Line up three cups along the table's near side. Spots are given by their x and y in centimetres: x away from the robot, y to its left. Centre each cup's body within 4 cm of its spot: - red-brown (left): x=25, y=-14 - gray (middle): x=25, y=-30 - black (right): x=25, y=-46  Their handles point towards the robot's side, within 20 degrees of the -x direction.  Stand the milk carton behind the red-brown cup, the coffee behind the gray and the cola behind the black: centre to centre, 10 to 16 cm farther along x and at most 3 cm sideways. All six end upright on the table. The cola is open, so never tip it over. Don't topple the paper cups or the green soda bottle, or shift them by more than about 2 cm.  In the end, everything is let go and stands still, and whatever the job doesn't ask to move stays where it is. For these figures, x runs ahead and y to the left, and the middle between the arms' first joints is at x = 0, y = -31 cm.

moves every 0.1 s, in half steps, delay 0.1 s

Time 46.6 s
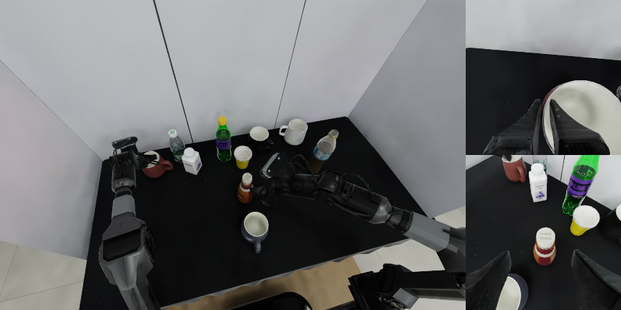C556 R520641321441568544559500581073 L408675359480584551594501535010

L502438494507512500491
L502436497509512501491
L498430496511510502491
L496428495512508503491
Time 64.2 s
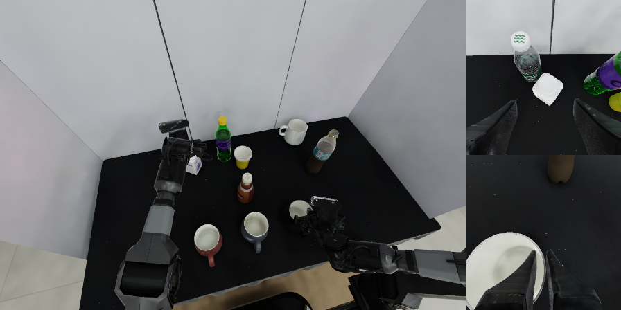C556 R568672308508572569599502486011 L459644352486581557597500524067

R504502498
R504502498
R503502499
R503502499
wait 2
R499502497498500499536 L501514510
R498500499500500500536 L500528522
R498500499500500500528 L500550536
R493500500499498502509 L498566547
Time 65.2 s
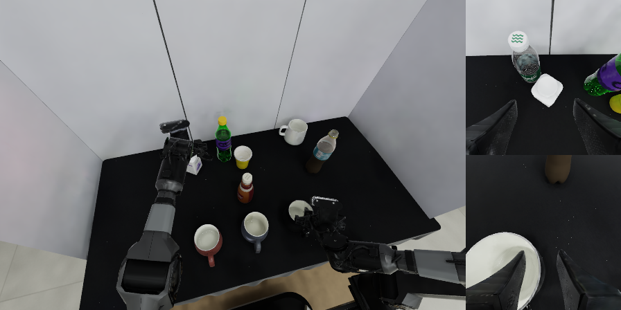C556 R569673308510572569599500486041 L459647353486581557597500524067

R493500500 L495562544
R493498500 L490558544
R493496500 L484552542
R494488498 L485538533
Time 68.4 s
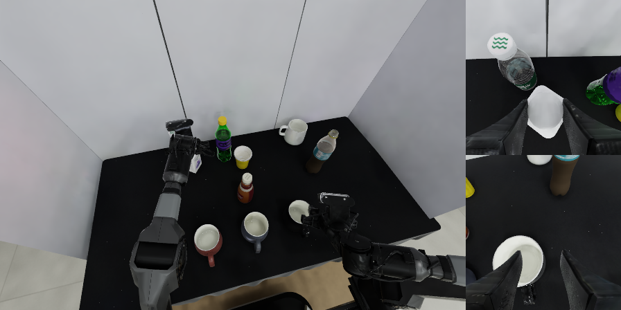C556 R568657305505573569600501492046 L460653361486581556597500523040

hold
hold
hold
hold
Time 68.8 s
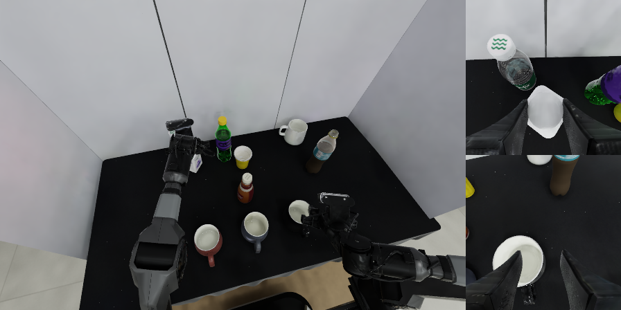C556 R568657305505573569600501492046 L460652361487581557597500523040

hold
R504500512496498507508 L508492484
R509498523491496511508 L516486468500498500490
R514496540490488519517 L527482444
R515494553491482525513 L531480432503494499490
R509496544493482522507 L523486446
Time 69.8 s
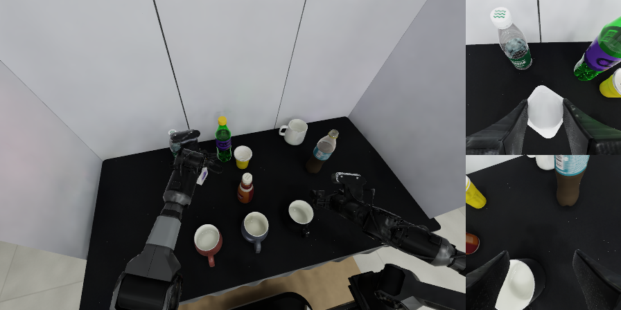C556 R574655318485574565598518502076 L468648343487582556597499523040

R510490547524480511513 L507518435502506501490
R511490545524484511507 L503518440
R514488548529484507511 L505526438501506503490
R516484551534486506511 L503534433502508501490
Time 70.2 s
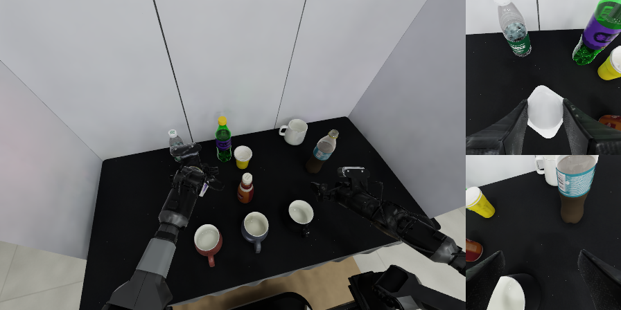C556 R577654326475565571597522514093 L469650331489581557598499519040

R516486544531488504506 L501532443502508501490
R520484549536492500500 L501538451500510500490
R525486552538494496500 L501540458501510503490
R520490542531496496500 L501534469501508503490
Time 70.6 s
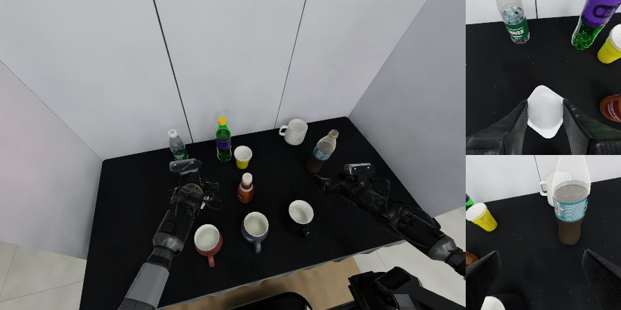C556 R581651332471553580596519522099 L470655323492581558599499515040

R518490538530496494500 L500534481
R520492535529500493500 L498530492
R525494535526504493500 L499528494501504503490
R524494530523504494500 L498526496
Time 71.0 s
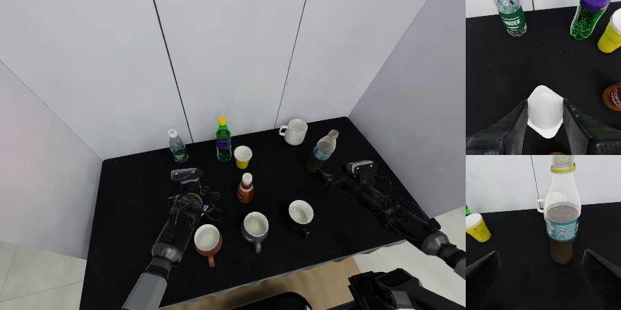C556 R584650338471541586596511527099 L470659319493581558599500512040

R517496521517504497500 L497520498
R513498516514502497500 L496516499
R513500516512504496500 L496514499
R515500517512504496500 L496516499
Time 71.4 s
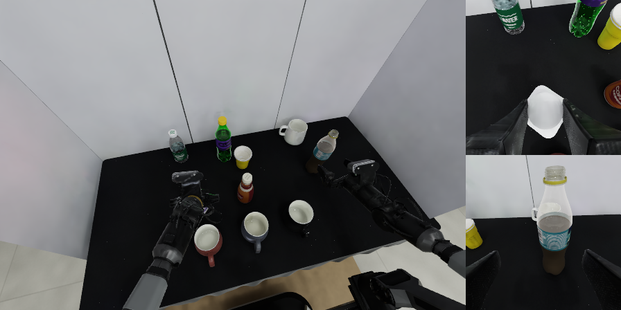C556 R586649341473534590596505527099 L470661319494581559599500510040

R517498518512504496500 L496518499
R518498517512504496500 L496518499
R515500514512504496500 L496516499
R511500509508502498500 L496514499
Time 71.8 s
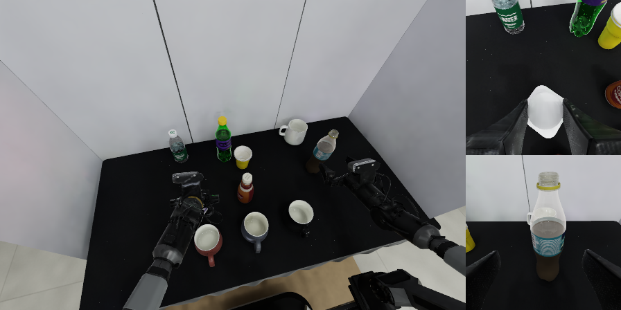C556 R588649344475530592597501526099 L470662319494580559599500510040

R508500505 L496514499
R507502504 L496514499
R503502502 L496512499
R503502502 L497510501
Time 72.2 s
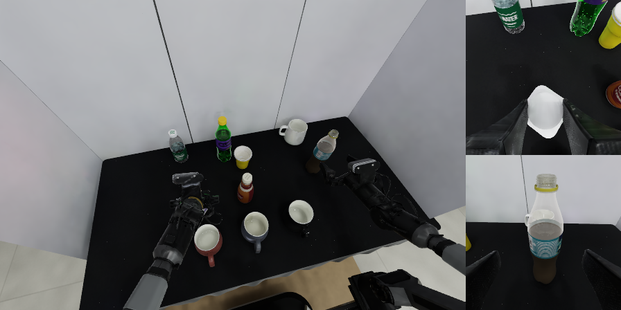C556 R589649344476529593597500525099 L470663319494580559599500510040

L497506501
L497504501
hold
hold
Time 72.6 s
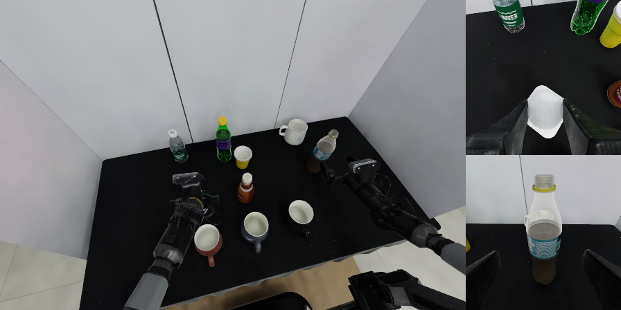C556 R589649344476528593597500525099 L470663319494581559599500511040

hold
R496504517 L500500500500500500529
R494508532 L500498500500500500529
R489510557 L500498500500500500525
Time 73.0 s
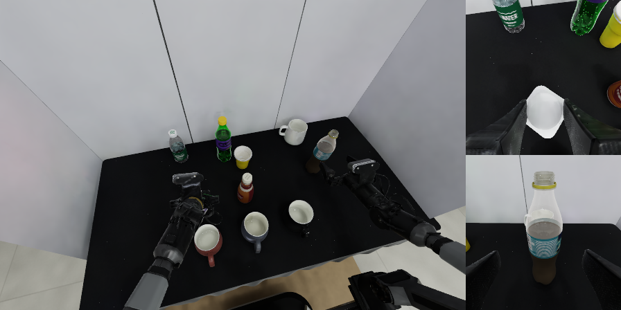C556 R589651346476530592597501525099 L470663319494580559599500510062

R486506577 L499500497498500499506
R486504572
R488502566 L501500496
R487502563 L499498494
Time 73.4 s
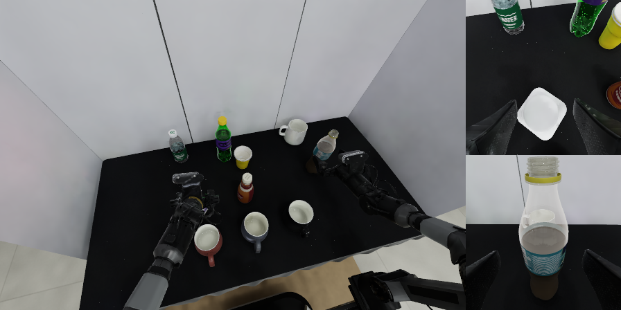C556 R586654357476530592597501525099 L470663319494580560600500510067

R489500550 L500490488
R492496538 L500482481
R495492523504502498460 L500464471
R496490514504502498460 L501448462
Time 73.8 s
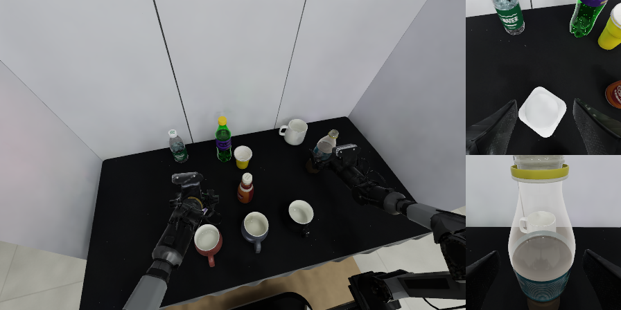C556 R585656363476530592597501525093 L470661318494580560599500510067

R496490509503500499460 L503438459
R496490507503500499460 L507434457
R497490505503500499460 L507432459
R497490505503500499460 L506432461
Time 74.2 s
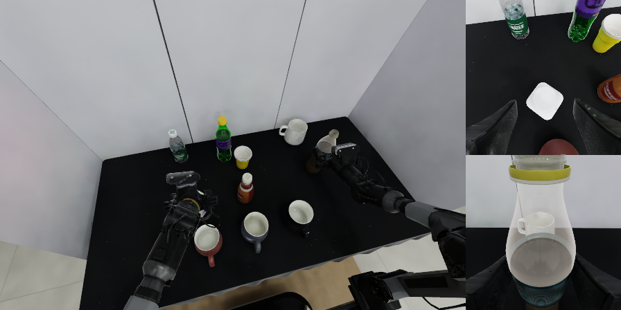C556 R586656364477530593597500524062 L470650313493579560599500511067

R497490505503500499460 L506454473
R497480505 L505478482
R496472502 L504496486
R494458498503498502490 L505502489
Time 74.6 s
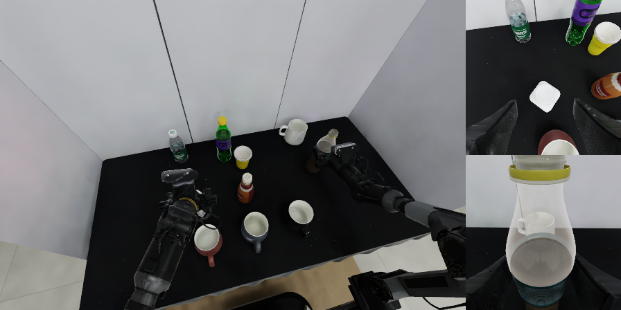C556 R585656364477531592597500524062 L470643310493579560599500511067

R490448493 L505502492
R488440492506496502490 L504500493
R488436497511496502490 L502500497
R488434500514496504490 L501500498
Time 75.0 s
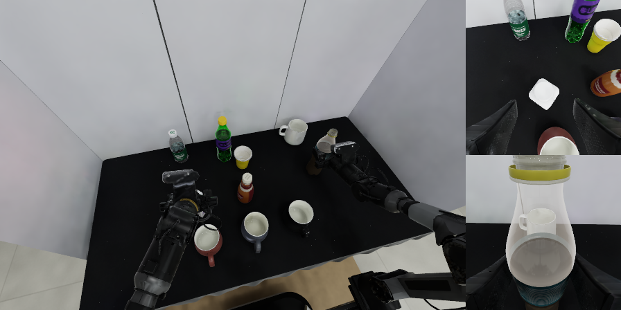C556 R585655363477536590597500525062 L471643309494580559599500511067

R487434498516496505490
R485434497516494505490
R485434497514494504490
R485434497515494503490
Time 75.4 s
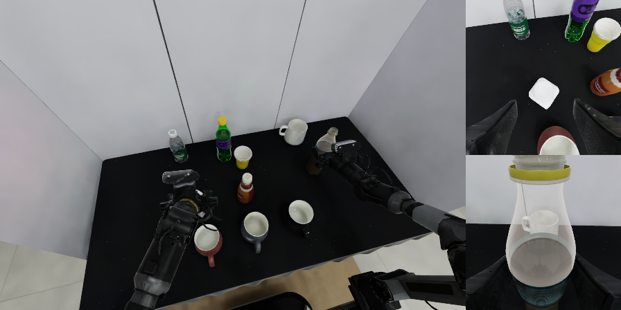C556 R583653362475536590596500526062 L471643309494581559599500511067

R487434498517496504490
R488440500516496505490
R492444502516498505490
R493448503514498504490
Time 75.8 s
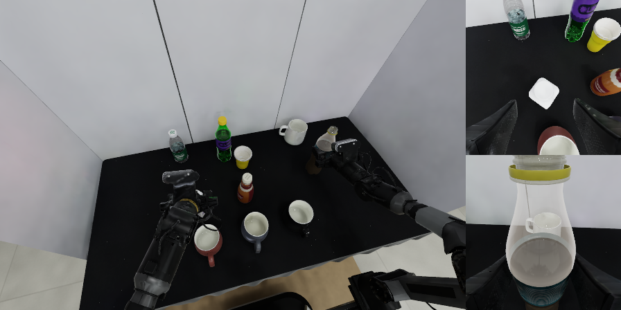C556 R582651361474536590596500528062 L471643309494581559599500511067

R495448504515498503490
R495448504516500505490
R495448504517498504490
R495454504514498504490
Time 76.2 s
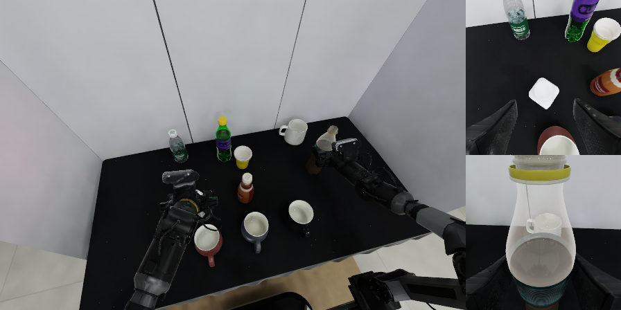C556 R582649361473535590596500528062 L471643309494581559599500511067

R497468505511500502490
R498484503506500502490
hold
hold
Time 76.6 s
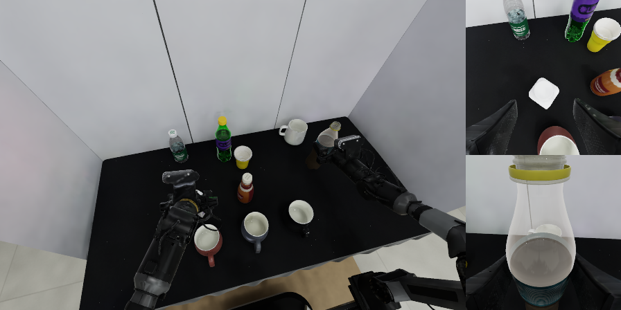C556 R581644362473529592596500529062 L471643309494581559599500511067

hold
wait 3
R483498489500496500490 L488498492
R467494478500490500490 L478498483499498497500
R446490462500484500490 L459500468501494496500
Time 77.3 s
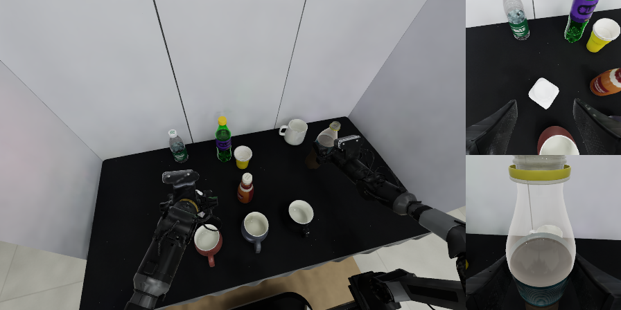C556 R580644361471529591595500530062 L470642309494580559599499510067

R434490452497480501490 L445506457498490496500
R439496455496480499490 L446510458498492496500
R437508454494480498490 L443510456499492497500
R434516452494480498490 L439510448501490498500
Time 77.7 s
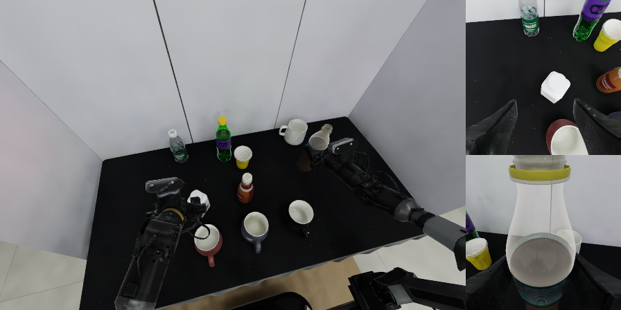C556 R568640354460527588591500541062 L462642302494580559599496515067

R442520457495482497490 L447508453501490498500
R442530457495482497490 L448506452503490499500
R442536457497484498490 L445508449503488502500
R449534462498486499490 L450508453503490502500
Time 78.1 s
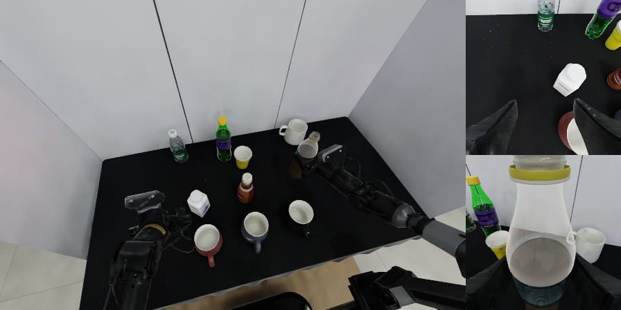C556 R558643347451528582586500551062 L453641293490579560598495522067

R453538469498486499490 L451508451505488503500
R463542476498488499490 L454506450505488503500
R468544479497490498490 L455506452504488505500
R479534484497494498490 L470508469502492504500
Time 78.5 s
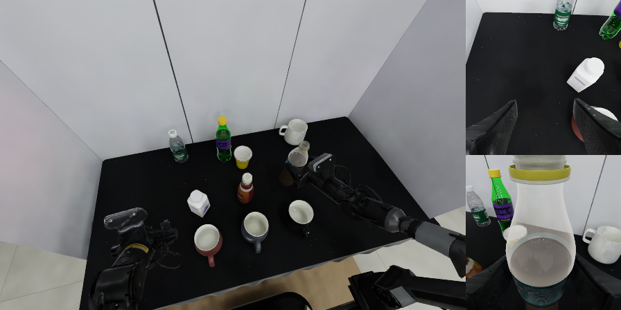C556 R551647343446528579583500556062 L446641286485577562596496528067

R487534491 L476510475501492503500
R492534495498498499490 L476510475501492503500
R493536496 L476508475502492504500
R496534495498496496490 L479508477502492504500
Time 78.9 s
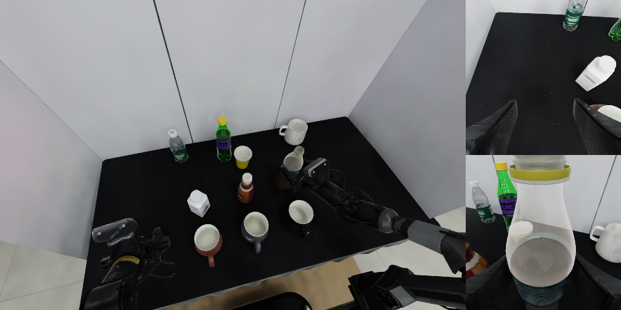C556 R549651341444528578581500558062 L441641280480576562595498532067

R496528495 L483508482501494503500
R498522496 L486508488
R499522497 L488508490499496502500
R501524496 L489508488499496502500
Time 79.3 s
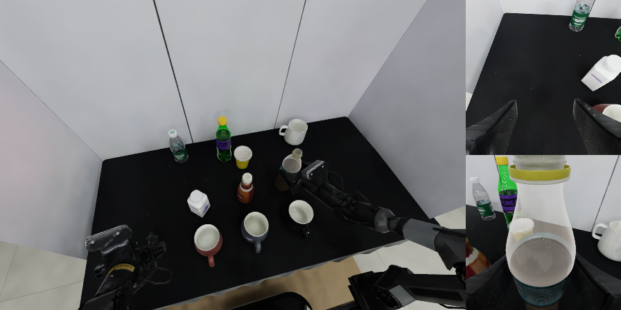C556 R548653341444528578581500559062 L439641278478575563594499534067

R501528496 L488508485501494503500
R501528496 L487508487
R499522497 L489510491
R499518497 L493508496
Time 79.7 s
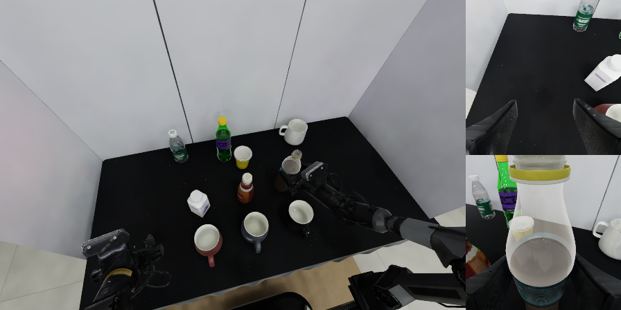C556 R548655341444528578581500559062 L438641276475574563593500536067

R499514497 L497508498
R501514496 L497508498
R501514496 L497508498
R499512497 L498508499
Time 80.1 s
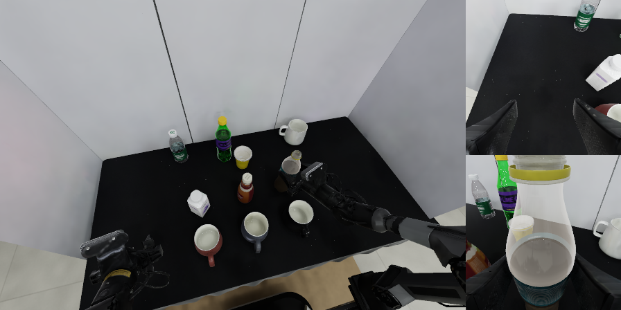C556 R548655341444528578581500559062 L437641276475574563593500536067

R499508497 L497506501
R500504500 L497504501
hold
hold
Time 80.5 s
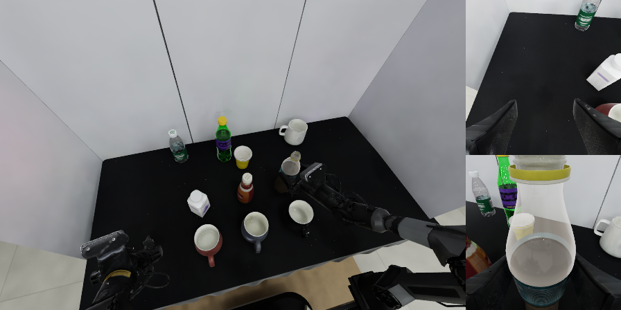C556 R548656341443529577580499560062 L437642276475574562593500537067

hold
hold
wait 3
R500502500500500500539
R498502499500500500539
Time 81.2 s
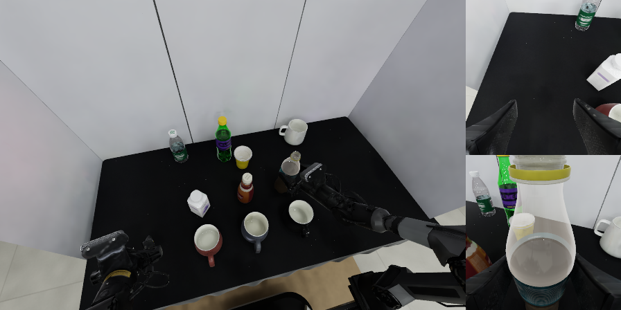C556 R548656341443528577580499560067 L437642276475574562593500537067

R501502498498500499533
R504510493496500495513
R520500473493500496500
R533488453493500496500
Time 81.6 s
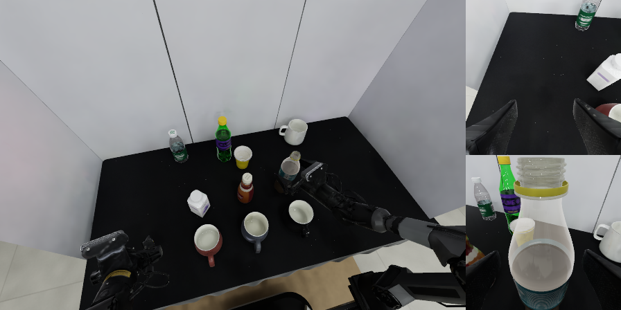C556 R548653341443526578580499560099 L437642276475574562593500537067

R549476432493500496500
R557472420493500496500
R555468424493500496500
R550468430493500496500
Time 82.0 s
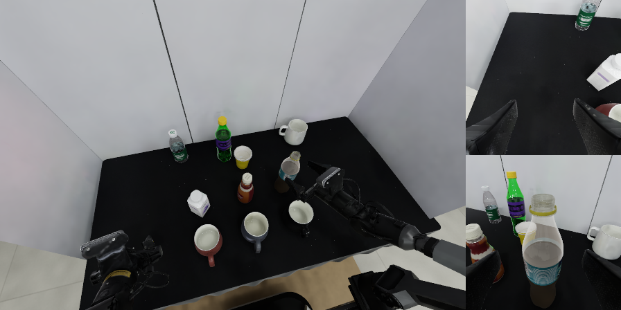C556 R556643329442523578580500560099 L437642276475574562593500537067

R543464445495502497500
R541462455495504497500
R535472468496504495500
R530478476499504494500
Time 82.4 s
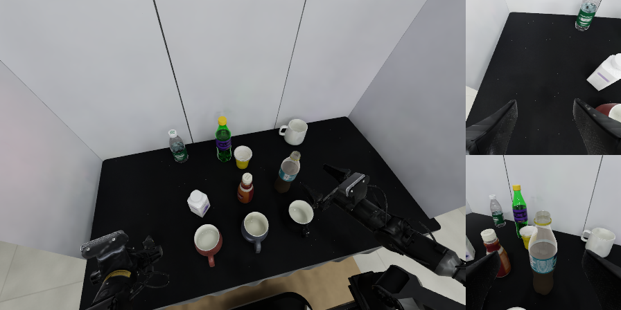C556 R562633321442522579581500559099 L437642276475574562593500537067

R520494487499502494500
R512506493496502495500
R506512499494502494500
R504514501494502494500
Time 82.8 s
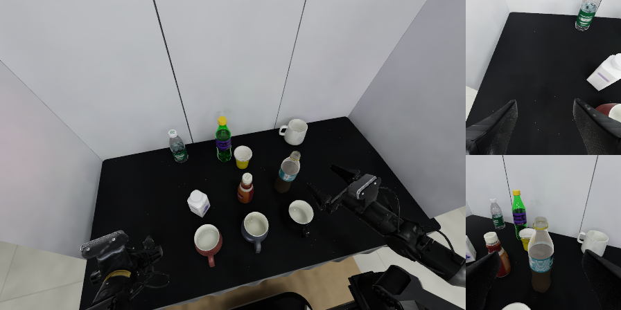C556 R564631320443521580581499558099 L437642276475574562593500537067

R504512501495502497500
R504514501495502497500
R503512499
R503510499
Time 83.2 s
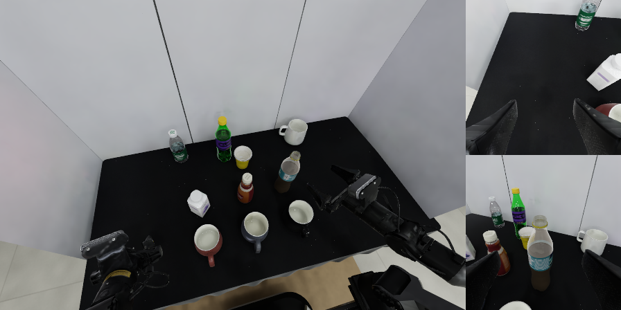C556 R564632320444523580582499558099 L437642276475574562593500537067

R501506498
R500504500
hold
hold
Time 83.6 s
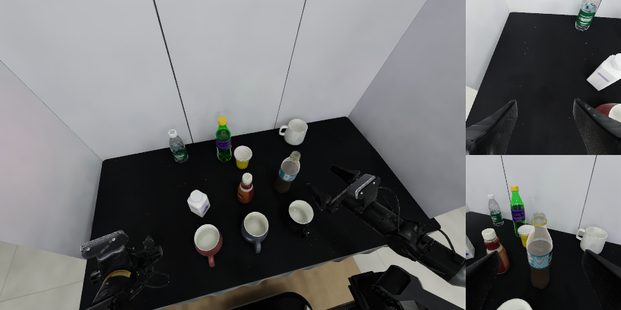C556 R564632320444524580582499558099 L437642276475574562593500537067

hold
hold
hold
hold
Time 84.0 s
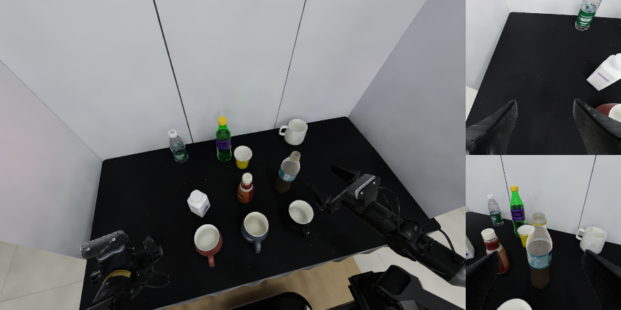C556 R565632320444524580582499557099 L437642276475574562593500537067

hold
hold
hold
hold
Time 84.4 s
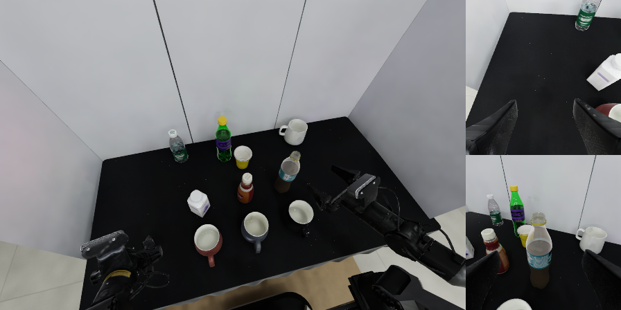C556 R565632320444524580582499557099 L437642276475574562593500537067

hold
hold
hold
hold
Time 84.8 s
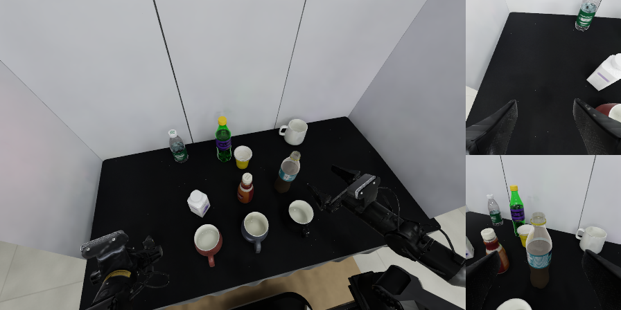C556 R565632320445524580582499557099 L437642276475574562593500537067

hold
hold
